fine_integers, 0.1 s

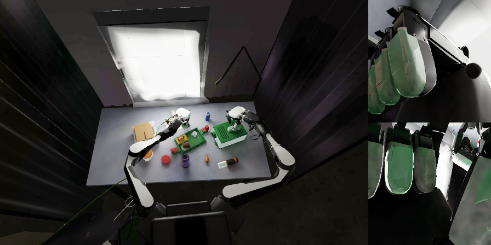R 475 -330 167, -23 65 -72, -96 -26 7, 34, tips 47 101 70, 48 42 73, 23 73 8, 36 71 -7, 49 71 -22. L 577 -45 69, -7 -52 -85, 94 -33 12, 24, tips 28 -98 75, 28 -46 78, 18 -73 13, 35 -70 1, 50 -70 -13. Camera -133 8 1280, 51 -2 -86, -9 -100 -2
47460,-33019,16712,-20378,16064,8813,3393,4740,10118,6996,4801,4225,7323,2318,7273,842,3640,7143,-718,4900,7122,-2164,57655,-4453,6881,22132,15179,-5161,2375,2808,-9755,7511,2765,-4578,7792,1768,-7308,1252,3470,-7013,128,5045,-7041,-1321

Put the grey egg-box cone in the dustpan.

47467,-33014,16718,-20376,16068,8809,4021,4742,10050,6983,4798,4295,7304,2318,7273,842,3640,7143,-718,4897,7122,-2168,60826,-3176,6074,21282,16137,-4890,0,2807,-9762,7512,2765,-4575,7793,1767,-7308,1250,3470,-7013,127,5045,-7041,-1321
